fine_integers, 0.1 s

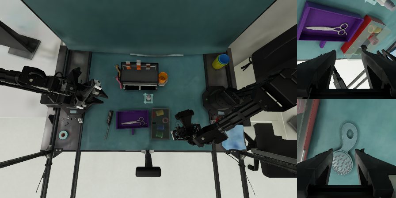R -178 -197 79, 20 5 -98, 30 -95 2, 28. L -38 222 221, -9 -58 -81, 53 -72 45, 34. Camera -154 5 783, 21 -1 -98, 1 -100 1
-17846,-19670,7906,-30745,-4748,-3141,2768,-3769,22196,22089,24597,6761,-3368,3356

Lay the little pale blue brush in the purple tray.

-18016,-20391,8207,-30680,-4293,-3170,2812,-3768,22197,22087,24602,6757,-3371,3362
